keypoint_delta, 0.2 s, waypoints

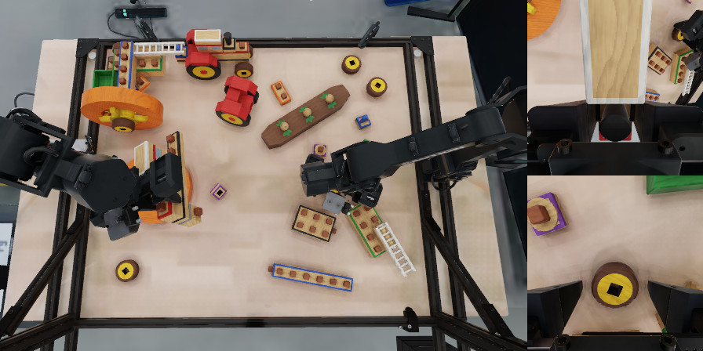R 180 786 132, 0 100 0, 91 0 -41, 74. L -171 555 63, 51 84 -15, 84 -46 30, 31. Camera 805, 0 98 20, 100 0 0

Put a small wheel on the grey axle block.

R500501501537500482463500516 L500500500474514491526486509
